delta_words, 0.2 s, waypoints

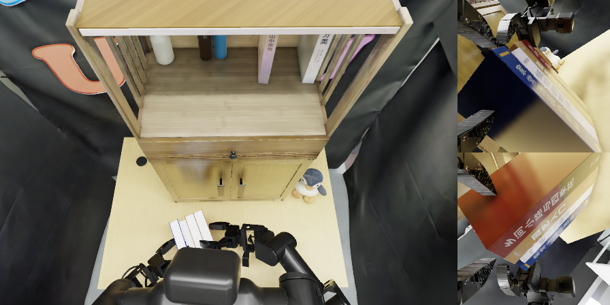R -95 1167 180, -96 27 10, -27 -69 -67, 105. L -163 1166 150, 66 26 70, -63 71 33, 105. Camera 1408, 1 90 43, 100 -1 0

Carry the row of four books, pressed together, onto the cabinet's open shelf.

R left 9 up 36 near 18 tipnear 1 ccw 1 tipleft 4 L right 22 up 35 away 4 tipaway 2 cw 3 tipright 3
